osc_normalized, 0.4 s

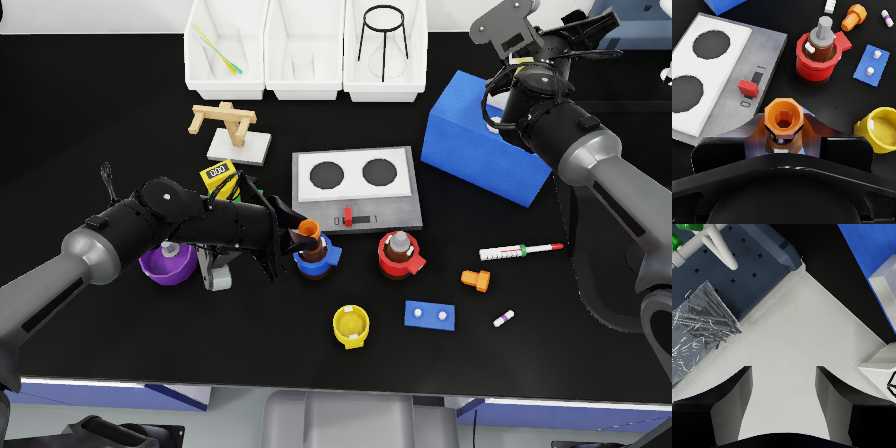R 530 -252 264, 89 -35 -30, 4 69 -72, 56. L 292 90 123, 28 -65 -71, -92 -39 -1, 30. Camera -9 4 697, 48 6 -87, 4 -100 -4

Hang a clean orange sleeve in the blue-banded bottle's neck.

[0.000, 0.000, 0.000, 0.000, 0.000, 0.000, -0.30, -0.009, -0.009, -0.084, -0.007, -0.006, -0.006, 1.00]
